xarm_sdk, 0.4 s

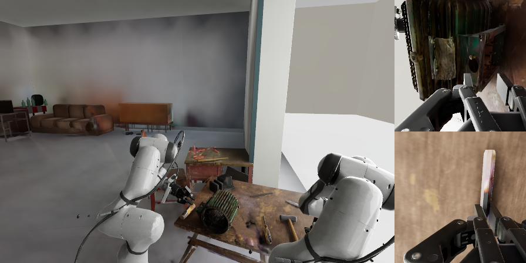R 587 -378 28, 1 11 -99, -8 99 11, 13. L 570 322 118, 9 -90 -42, 2 42 -91, 37. Camera -499 -203 840, 89 41 -22, 42 -91 0
right.set_servo_cartesian([587.2, -378.2, 28.0, 173.8, 0.9, -175.2])
right.set_gripper_position(125)
left.set_servo_cartesian([570.2, 321.8, 118.0, -114.8, 3.3, -175.5])
left.set_gripper_position(359)

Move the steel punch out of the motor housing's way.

right.set_servo_cartesian([593.8, -381.9, 23.2, 174.2, 1.7, -174.6])
right.set_gripper_position(3)
left.set_servo_cartesian([570.0, 321.9, 118.0, -114.9, 3.4, -175.5])
left.set_gripper_position(361)
